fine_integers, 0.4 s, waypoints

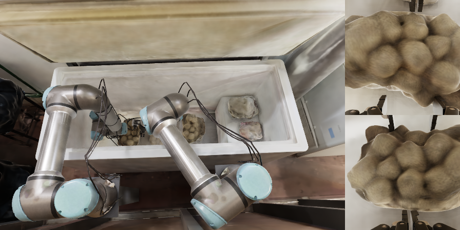R 426 187 75, -15 33 -93, 98 -8 -18, 7. L 449 349 68, -15 -25 -96, -99 6 14, 68. Camera -16 -27 1529, 36 -2 -93, -9 -100 -1
42627,18740,7549,-20746,-18634,-1555,744,44877,34908,6780,19687,-20609,1171,6756

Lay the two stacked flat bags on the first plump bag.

42495,17542,10559,-20826,-18690,-1449,707,44854,33883,10324,19689,-20609,1174,6757
